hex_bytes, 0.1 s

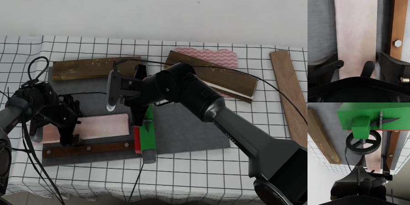R -88 686 335, -53 82 22, -6 22 -97, 0. L -239 835 316, 20 98 0, 9 -1 -100, 74. Camera 876, -2 90 43, 100 2 0

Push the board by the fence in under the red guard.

79F80587280C8097C7FFF8197F975B80080080041E
